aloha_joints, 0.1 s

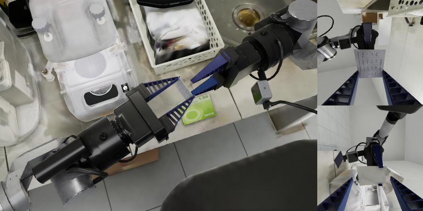R joints -42 -56 38 -70 -156 88 77, 335 -103 171, -29 96 0, 0 0 100, 81. L joints -50 62 -72 -121 62 -18 -85, 332 -77 189, 29 -96 0, 96 29 0, 49. Camera 142 39 724, 31 -10 -95, -31 -95 0
[-0.881, 1.082, -1.252, -2.116, 1.078, -0.323, -1.483, 0.48, -0.742, -0.980, 0.668, -1.221, -2.730, 1.544, 1.346, 0.78]

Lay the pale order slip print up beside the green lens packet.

[-0.852, 1.114, -1.132, -2.190, 1.172, -0.084, -1.415, 0.41, -0.626, -1.083, 0.635, -1.331, -2.770, 1.549, 1.307, 0.78]
